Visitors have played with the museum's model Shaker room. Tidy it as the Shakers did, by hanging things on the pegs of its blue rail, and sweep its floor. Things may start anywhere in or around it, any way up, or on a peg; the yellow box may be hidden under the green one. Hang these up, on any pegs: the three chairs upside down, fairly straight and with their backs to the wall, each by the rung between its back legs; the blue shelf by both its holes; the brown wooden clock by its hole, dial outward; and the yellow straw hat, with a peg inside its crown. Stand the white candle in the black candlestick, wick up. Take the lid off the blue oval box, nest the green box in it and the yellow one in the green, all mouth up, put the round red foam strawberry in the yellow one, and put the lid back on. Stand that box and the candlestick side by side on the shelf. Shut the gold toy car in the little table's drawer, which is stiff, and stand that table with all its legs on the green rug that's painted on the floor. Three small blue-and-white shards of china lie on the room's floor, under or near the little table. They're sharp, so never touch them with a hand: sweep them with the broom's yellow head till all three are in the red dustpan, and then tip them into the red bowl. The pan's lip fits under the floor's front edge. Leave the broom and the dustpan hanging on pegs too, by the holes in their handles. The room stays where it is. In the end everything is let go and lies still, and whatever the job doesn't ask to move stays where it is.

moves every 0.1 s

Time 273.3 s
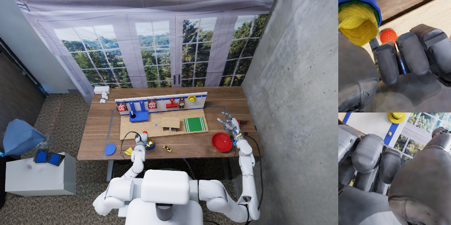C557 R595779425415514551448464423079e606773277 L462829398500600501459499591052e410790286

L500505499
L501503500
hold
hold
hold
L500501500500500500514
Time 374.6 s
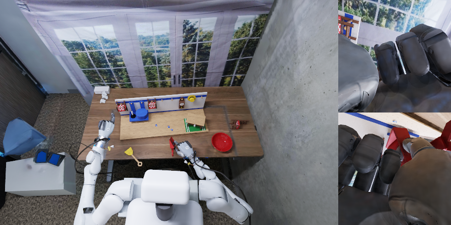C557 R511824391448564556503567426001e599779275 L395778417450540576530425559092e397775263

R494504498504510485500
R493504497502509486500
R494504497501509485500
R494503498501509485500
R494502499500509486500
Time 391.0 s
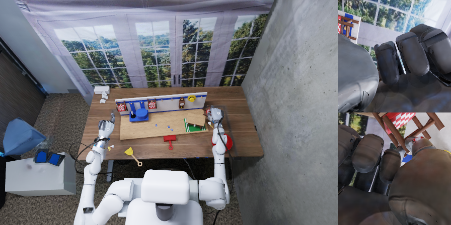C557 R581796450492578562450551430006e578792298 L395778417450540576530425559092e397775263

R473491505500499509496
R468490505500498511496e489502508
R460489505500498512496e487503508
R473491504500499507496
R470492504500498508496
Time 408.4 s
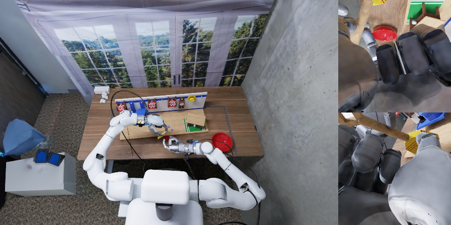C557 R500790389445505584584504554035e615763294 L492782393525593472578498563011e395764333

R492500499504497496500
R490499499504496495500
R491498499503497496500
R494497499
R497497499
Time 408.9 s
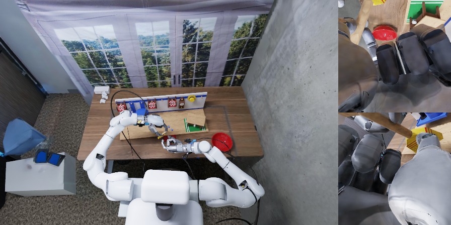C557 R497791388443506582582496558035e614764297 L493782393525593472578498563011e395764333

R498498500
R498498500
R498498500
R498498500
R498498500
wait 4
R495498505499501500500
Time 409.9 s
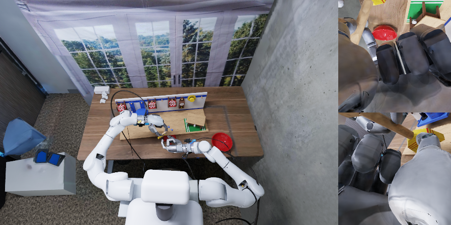C557 R496791389443506582582496557035e614764298 L493782393525593472578498563011e395764333

R491497509498502500500
R490494509498502501500
R493496505
R495498505
R496500506
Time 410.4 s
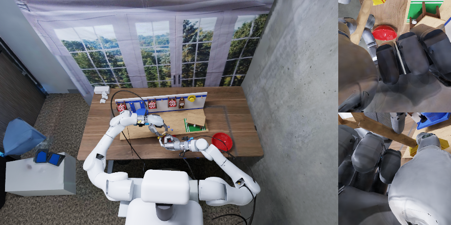C557 R493789392444507583583498556035e611767302 L493782393525593472578498563011e395764333

R496501507
R496501506
R497503505500500500480
R498506504500500500480
R499505502500500500493
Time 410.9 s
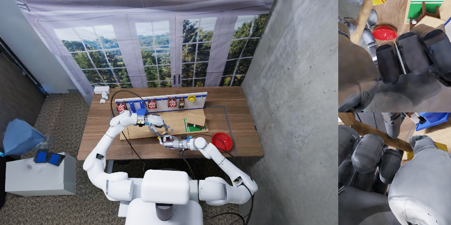C557 R492791395445507583583498556016e609769304 L493782393525593472578498563011e395764333

R500502500500500500484
R500500500500500500484
R500500500500500500492
R500500500500500500492
R500500500500500500492
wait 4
L500500500500500500514
L500500500500500500513
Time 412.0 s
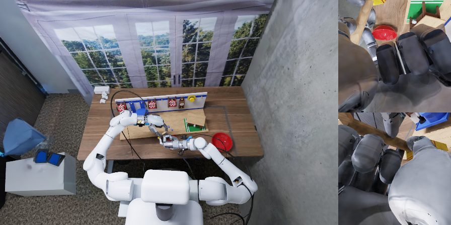C557 R491791395445507583583498556011e609769304 L493782393525593472578498563014e395764333

L500500500500500500509
hold
hold
hold
hold
L498499502500500500511
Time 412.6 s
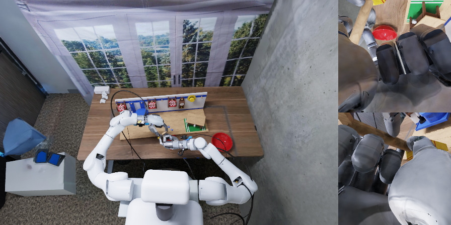C557 R491791395445507583583498556010e609769304 L493782393525593472578498563022e395763333

L497498504500500500511
L496491505500500500505
L495485505
L494480507
L493478509
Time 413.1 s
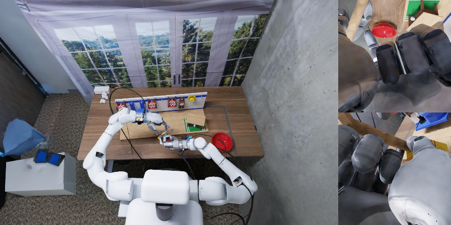C557 R491791395445507583583498556010e609769304 L491776395526592471578498562029e395762335

L495485507
L497494504
L498500501
hold
hold
hold
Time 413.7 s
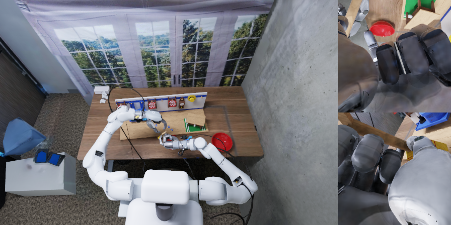C557 R491791395445507583583498556010e609769304 L490774396526592472578498563029e394760335

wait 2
L488502502505498501500
L476504503509495502500
L467506504511492502500
L464508503511491503500
L471508501508493503500
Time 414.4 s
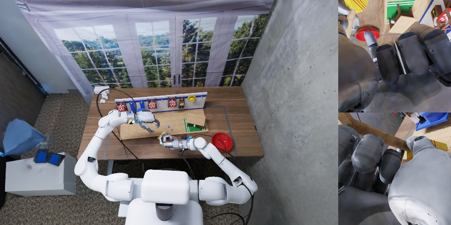C557 R491791395445507583583498556010e609770304 L477775399525596491571488570029e387758325

R503506510499504500492 L471507501509494503500
R505512521498507500492 L468507502511493503500
R505512519498507500492 L471507501509493503500
R505513522498508500492 L473507499508493503500
R506516527497509500492 L471506500509493502500e493499469
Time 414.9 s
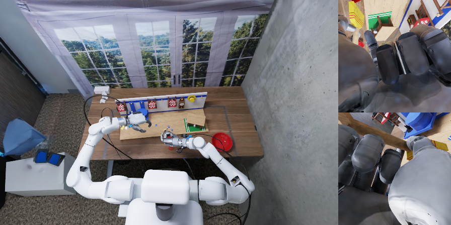C557 R494796404455509589589499545010e606773305 L463777402521597511563478575029e381757311

R507519530497510500492 L469506500509493502500e496503469
R507518531497511500492 L469507499508493503500
R506519530497511500492 L470506499509493503500
R506518530497510500492e489506511 L470504500509493502500
R503511518498506501492e495502508 L482502499505495500500
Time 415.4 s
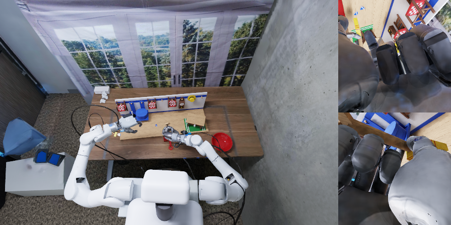C557 R499805419472514595596501528010e600777309 L448779403513595529555469577029e381762297

R504511519499506500492 L482502500505495500500
R505515525498509500492 L475502500508494502500
R507519530497511500492 L469503500510492502500
R503511518498506500492 L481501499506495501500
R504512518498507500492 L481501498506495501500
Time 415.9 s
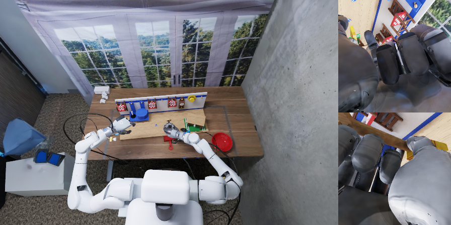C557 R502811431486517598599502514010e595780313 L436780404506591542549461578029e385768288

R506516526498510500492 L473501500509494502500
R506520529497511500492e485504514 L468502499509492502500
R504519522497509500492e488502512 L467501499509492502500
R503516515498507499492 L470501498509493502500
R501514510498506500492 L474501498508494501500
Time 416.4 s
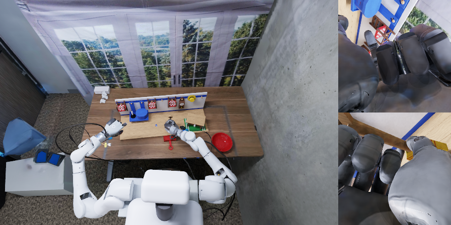C557 R505819442502520598600502498010e588783318 L421781404496583556543451576029e392776281

R500511508499505500492 L480500498506495500500
R500506504 L489500498503497500500
R499503500 L492500498503498501500
L491500498503498501500
L490501498503498500500e502499491
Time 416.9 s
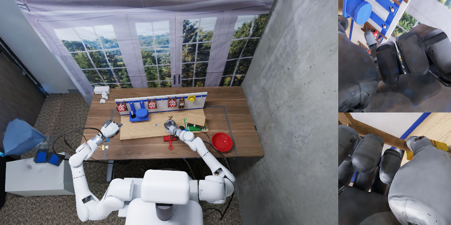C557 R506822443505521598600501494010e586784318 L415781404492579561539446574029e396779278

L491501499503498500500e500498491
L492503498
Re503497503 L492501498501498501500
Re503497503 L492501499502498501500
L494500499
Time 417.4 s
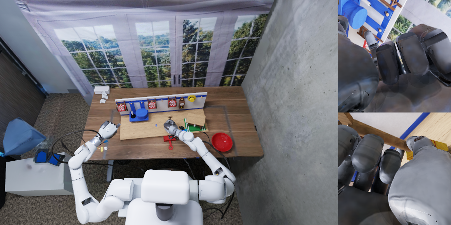C557 R505822443505521598600502494010e587783319 L411781404490576564538444574029e396778275

R502500501 L497501499
R502500501 L498501499
hold
hold
hold
R500503500
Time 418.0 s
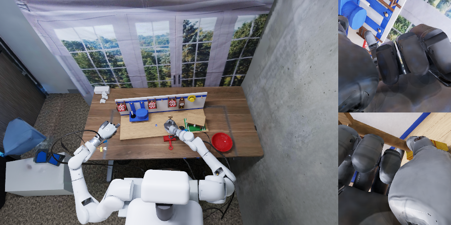C557 R505822443505521598600502494010e587783319 L411782404490576564538444573029e396779275

R500506500500499501492
R499506500
R500507499501500501492
R500508499
R499508498
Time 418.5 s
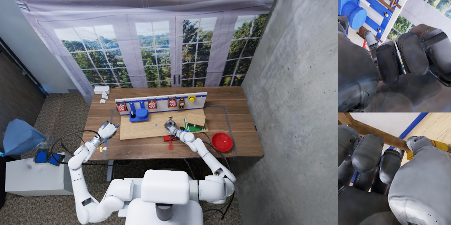C557 R506824443505520598600503495010e587783318 L410782404490576564538444573029e396779275

R498506498
R497505498
R498505498
R498504498
R498503499e502498503
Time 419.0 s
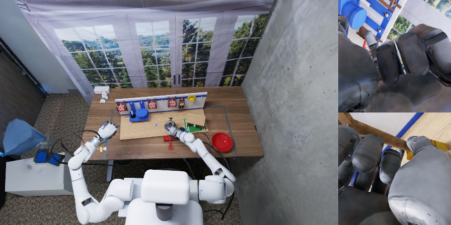C557 R506826443505520598600503495010e586784318 L410782404490576564538444573029e396779275

R498503499e503497503
R500503499
R500504499
R500505499
R500500500
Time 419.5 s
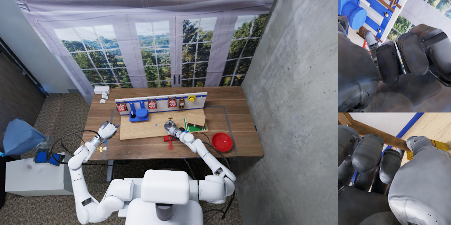C557 R505826443504519598600504495010e587783319 L410782404490576564538444573029e396779275

hold
hold
hold
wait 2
R501500499
R500501490
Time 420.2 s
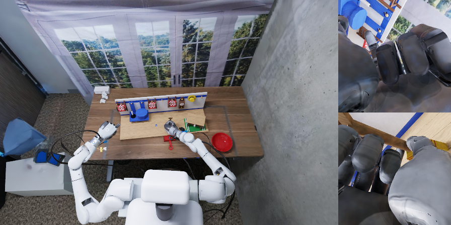C557 R505826443504520598600503495010e587783318 L410782404490576564538444573029e396779275

R500501482
R499502476
R499501476
R499501477
R499501477
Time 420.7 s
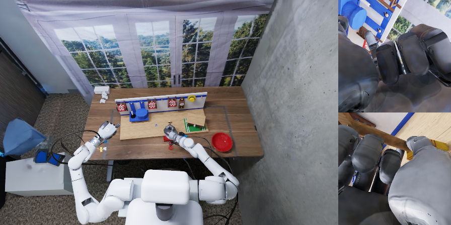C557 R505826432504520598600503495010e591783312 L410782404490576564538444573029e396779275

R499501477
R499501477
R499501478500497501492
R500501479500496500492
R502501481500495500492
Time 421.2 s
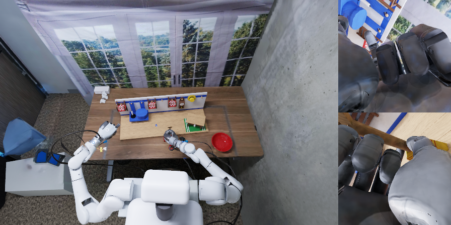C557 R504826422500520598600504499010e595782305 L410782404490576564538444573029e396779275

R501501481500494500492e516490495
R502501482500495500492e515489496
R500501482500494500492
R497493490500495500492
R496486500
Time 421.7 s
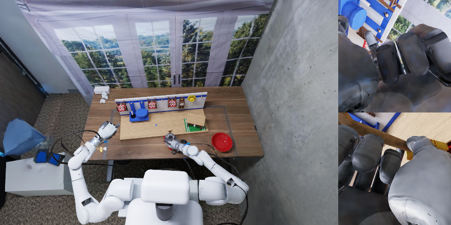C557 R504825415492521598600503507010e601778304 L410782404490576564538444573029e396779275

R486486514501494500492
R477491523501489500492
R474495527501488500492
R472494528501488501492
R475495525501489501492
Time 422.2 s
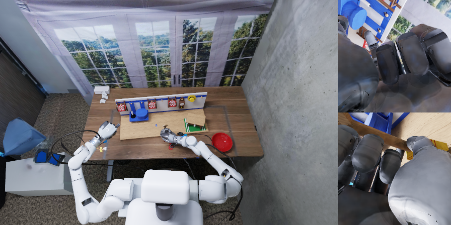C557 R493823425474520594596504526010e595778318 L410782404490576564538444573029e396779275

R476495525501489500492
R474496526501488500492
R475495524501490500492
R475495525501490500492
R472496525501488500492
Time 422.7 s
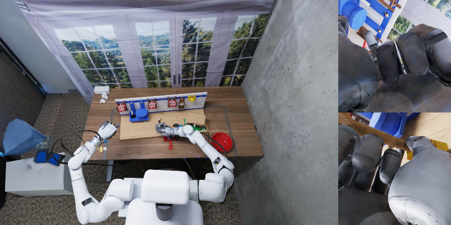C557 R481822436455520587589504545010e584775335 L410782404490576564538444573029e396779275

R476496524501489500492
R478496522501490500492e470478537
R478498522501490499492e464474538
R486505515501494498492
R495512507
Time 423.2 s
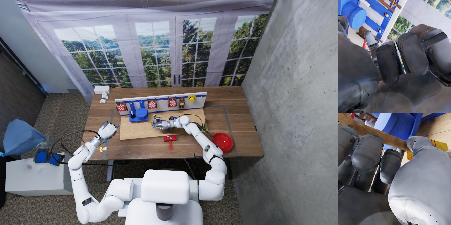C557 R472822446443519580582503557010e570767350 L410782404490576564538444573029e396779275

R500516500
R499513499
R504507492
R511503486e523499495
R517502484e530498494
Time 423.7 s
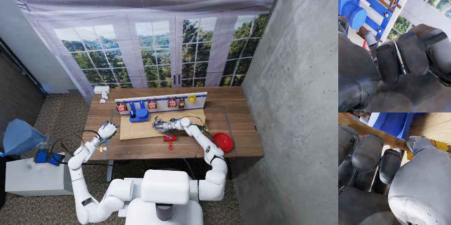C557 R475826443444520580582504557010e572768349 L410782404490576564538444573029e396779275

R517504482
R515501482
R515503482
R515503483
R515501484e523495492
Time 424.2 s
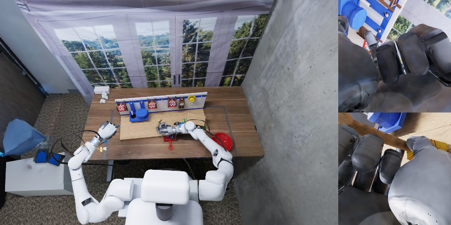C557 R483826435443520580582503557010e584768343 L410782404490576564538444573029e396779275

R516501484e523493492
R516502483
R516501483
R516501482
R516501483
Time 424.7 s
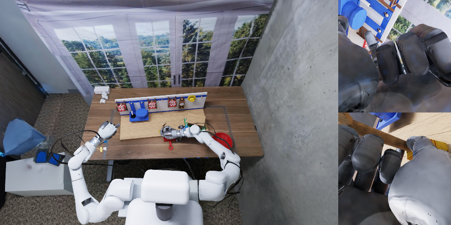C557 R491826427443520580582503557010e594765338 L410782404490576564538444573029e396779275

R516501483
R513501485500501501492
R511501487500502501492
R507501490500503500492e513495491
R505501492500505500492e511495492
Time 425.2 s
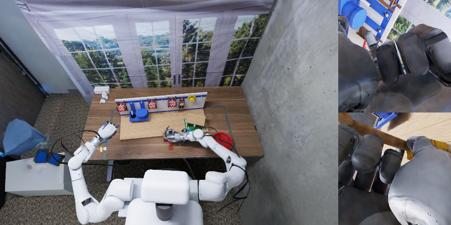C557 R497826422447519583584503554010e601764332 L410782404490576564538444573029e396779275

R502501491500505500492
R502502490500505500492
R502502490499505500492
R502502491499505500492
R502501492500505500492
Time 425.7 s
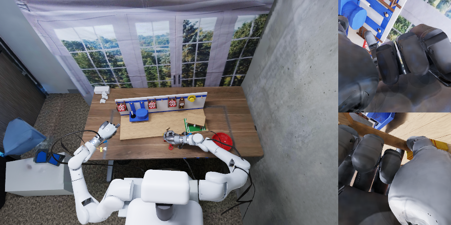C557 R498826419456519588589503545010e605763327 L410782404490576564538444573029e396779275

R502501492500505500492
R502501492499505500492
R503501492499506500492
R503501492500506500492
R502501492500505500492
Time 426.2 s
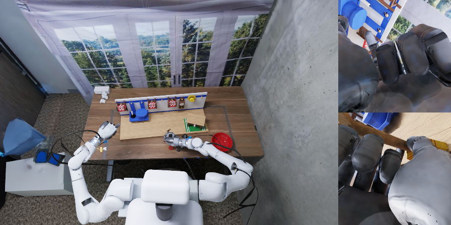C557 R500826417465519592594503535010e608763323 L410782404490576564538444573029e396779275

R502501492500505500492
R503501492500505500492
R501493495
R499485500
R499487503
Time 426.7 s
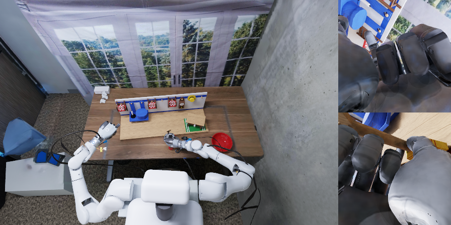C557 R500824415470520593595503530010e609762321 L410782404490576564538444573029e396779275

R500493503
hold
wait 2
R497494512498501500492
R493489524497502500492
R490488535498502501492
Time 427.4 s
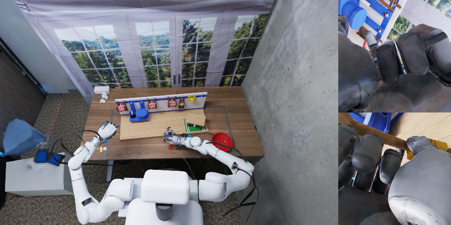C557 R499821421472523593596504528010e607761325 L410782404490576564538444573029e396779275

R489493537498502500492
R491497534497502499492
R490496534497502500492
R490496537497503500492
R491497536497503499492
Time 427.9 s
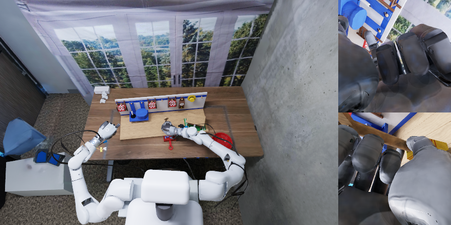C557 R496821438476529593597505524010e598763336 L410782404490576564538444573030e396779275

R490495536497502499492
R490496537497503499492
R490495537497503500492
R490496535497503500492
R492496533497504499492
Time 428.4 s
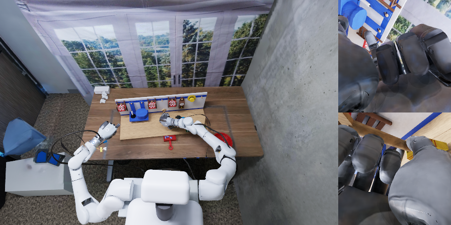C557 R492820455481535592598505518010e586761348 L410782404490576564538444573030e396779275

R492496527497503499492
R493496522498502500492
R496498513
R497499510499501499492
R497499510499501499492
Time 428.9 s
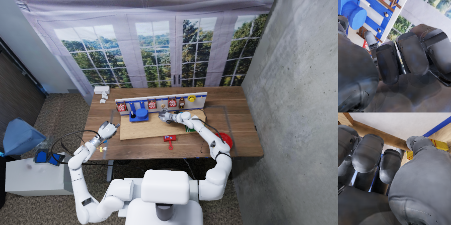C557 R490819463485538591599505515010e578759354 L410782404490576564538444573030e396779275

R495498510499501500492
R496500508499501500492
R497500507499501500492
R497500507498501500492
R497500507
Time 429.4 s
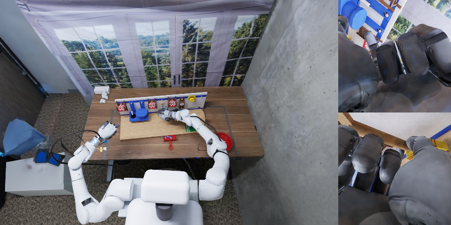C557 R490819468486540590599505513010e574757356 L410782404490576564538444573030e396779275

R497499506499501499492
R497499503
R497499501
hold
hold
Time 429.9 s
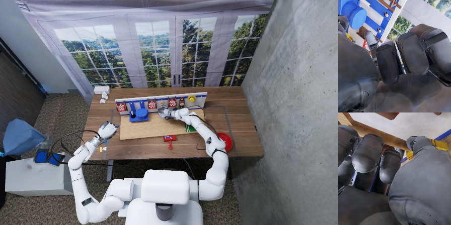C557 R489818469488541590599504512010e572756357 L410782404490576564538444573030e396779275

R498501499
R498501499
R498501499
hold
hold
hold
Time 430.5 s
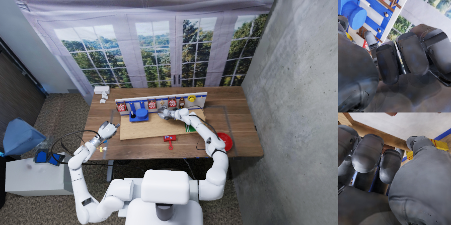C557 R489819469487541590599504512010e571756358 L410782404490576564538444573030e396779275

hold
R500500503
R500500506500500501492
R499498508
R500498507
R499498507
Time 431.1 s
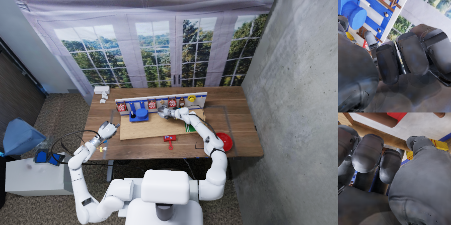C557 R488819471487541590599505512010e569755359 L410782404490576564538444573030e396779275

R499499507
R499499508
R500499506
R500501506
R500503506
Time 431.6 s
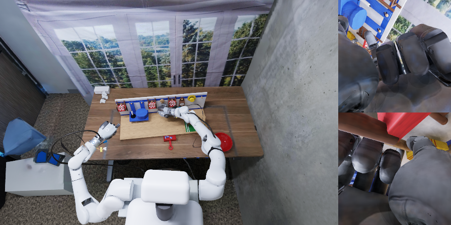C557 R488819474487541590599505512010e565754360 L410782404490576564538444573030e396779275

R500504505
R501502503
hold
hold
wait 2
R500500500500500500514
